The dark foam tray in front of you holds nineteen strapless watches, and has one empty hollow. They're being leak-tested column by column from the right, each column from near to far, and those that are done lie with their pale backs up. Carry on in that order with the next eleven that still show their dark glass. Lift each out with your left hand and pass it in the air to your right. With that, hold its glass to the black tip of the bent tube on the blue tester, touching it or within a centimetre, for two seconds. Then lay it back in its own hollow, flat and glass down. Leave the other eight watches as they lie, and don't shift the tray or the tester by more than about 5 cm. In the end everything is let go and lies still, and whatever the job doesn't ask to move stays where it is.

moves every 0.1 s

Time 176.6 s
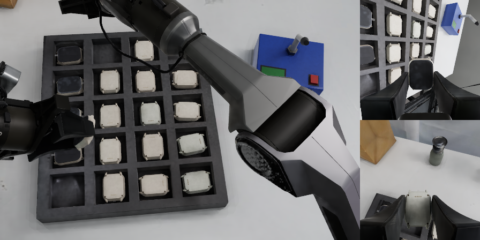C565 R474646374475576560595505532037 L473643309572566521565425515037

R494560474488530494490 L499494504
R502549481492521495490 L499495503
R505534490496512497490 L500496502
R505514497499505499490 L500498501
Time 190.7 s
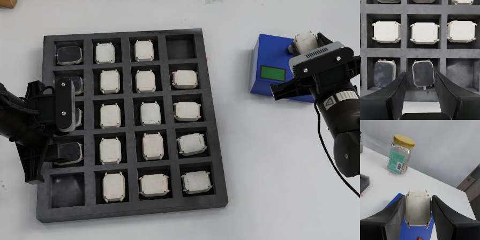C565 R562641352488530595591465523037 L461667311534594504512500401042

R499493503503499501490 L497505496
R499493503503499501490 L497504497
R499494502503499501490 L498503498
R499494502 L498502500
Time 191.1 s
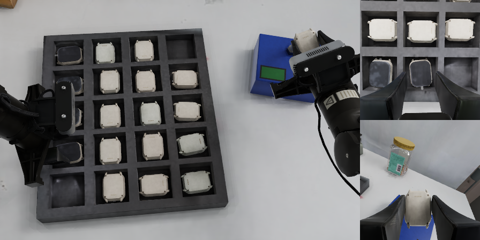C565 R562639352487529595591465523037 L461668310533594503511499401042

R500497501
hold
hold
hold
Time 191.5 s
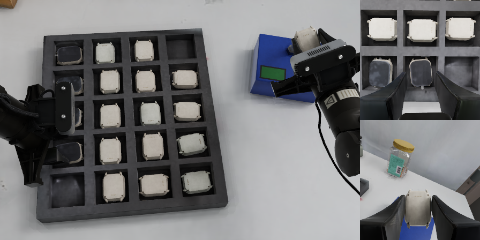C565 R562639352487527595591466523037 L460668310533594503511499401042

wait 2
L500502499
L500504499500499500500
L500505499
L501505500
L502504500
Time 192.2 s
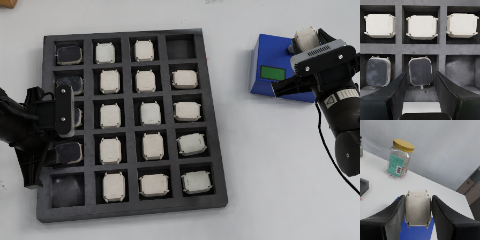C565 R562639352487527595591466523037 L460670310532595503511500401042

L502504500
L502503500
L503503499
L503501499
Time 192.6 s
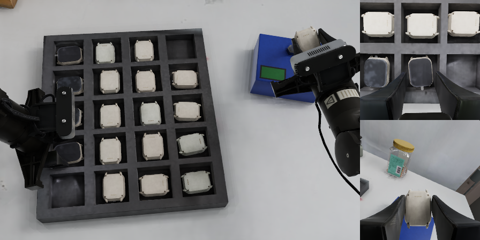C565 R562639352487527595591466523037 L460671310532595503511500401042

L503501499
L503501499
L503501499
L503503499
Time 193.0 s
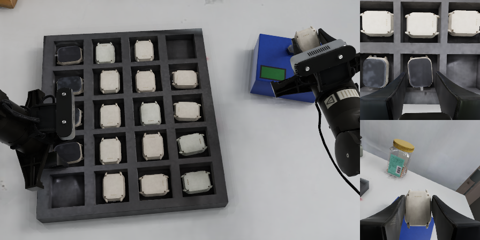C565 R562639352487527595591466523037 L459672310532595504512500401042

L503504500
L503504500
L503503500
L503502500
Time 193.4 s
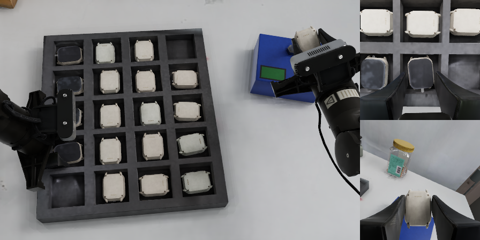C565 R562639352487527595591466523037 L460673310532595504512500401042

L502501500
L502500499
L502499499
L502499499
L502500499
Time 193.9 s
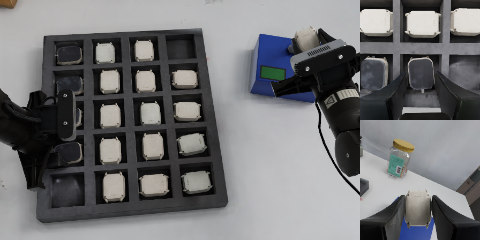C565 R562639352487527595591466523037 L460673310532595504512500401042

L502500500
hold
hold
hold
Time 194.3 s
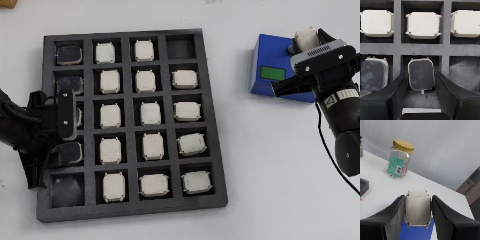C565 R562639352487527595591466523037 L460673310533594504512500401042

hold
L500500500500500500487
L500499500500500500487
L500500500500500500491
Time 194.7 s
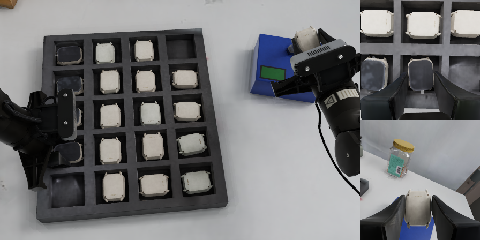C565 R562639352487527595591466523037 L460673310533594504512500401038

L500500500500500500491
L500499500500500500491
R499494495 L500491500
R498489490 L500483500
R479483484496496505490 L501469500
R460479481492492510490 L501457502
R435485484484487517490 L503458506498489496490
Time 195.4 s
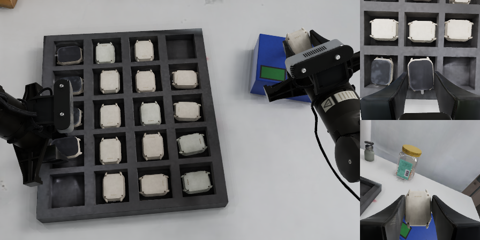C565 R553634348479531593591472530037 L461665310534594504514499401038

R418489489479484521490 L505463510494477492490
R409496488475483517490 L508471516489464487490
R407500485474482511490 L511475521486455482490
R410507479476480500490 L511477525484451479490
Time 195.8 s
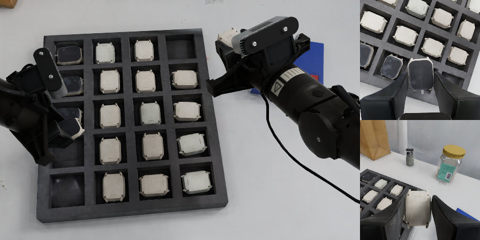C565 R524632344456547577586499551037 L463656315544589508550483415038

R415511473478480493490 L510478528483449478490
R422513467480481490490 L507479531481450477490
R427514463481484490490 L505479534481450476490
R432516459478492492490 L501478537480451475490
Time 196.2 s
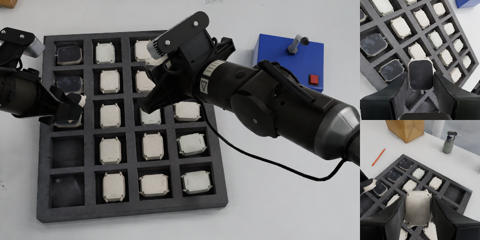C565 R496637334447566554574505567037 L465651324558579518578452460038

R436517457476498493490 L498477538480452475490
R443518454477507492490 L494476538481455475490
R447519452479512490490 L492476537483458476490
R453521451483519489490 L493480529487469481490
